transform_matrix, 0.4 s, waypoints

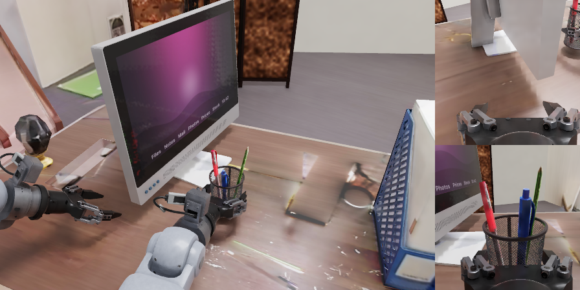R 602 -186 66, 94 23 -25, 24 -97 0, 81. L 397 31 43, 80 -15 -59, -18 -98 1, 89. Camera 53 -554 637, 67 50 -55, 59 -80 0
right matrix: 0.241 0.237 0.941 0.602 0.058 -0.972 0.230 -0.186 0.969 -0.001 -0.248 0.066; gripper: 0.081
left matrix: 0.580 -0.177 0.795 0.397 -0.097 -0.984 -0.148 0.031 0.809 0.009 -0.588 0.043; gripper: 0.089

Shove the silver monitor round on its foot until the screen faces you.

right matrix: 0.242 0.238 0.941 0.602 0.059 -0.971 0.231 -0.186 0.969 -0.001 -0.249 0.065; gripper: 0.076
left matrix: 0.578 -0.186 0.794 0.403 -0.107 -0.983 -0.152 0.003 0.809 0.003 -0.588 0.041; gripper: 0.090
